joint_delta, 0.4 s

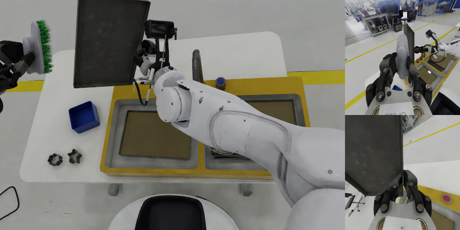R joints -29 -62 -2 -76 20 8 -21, 619 -4 308, 84 53 -16, 36 -74 -56, 2. L joints 87 -31 -80 -116 35 -14 -11, 496 204 465, 77 -63 -8, -64 -76 -10, 23. Camera 145 -211 867, 42 17 -89, 4 -98 -17

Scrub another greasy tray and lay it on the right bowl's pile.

R422471518515470511312498 L560418621440883706596477
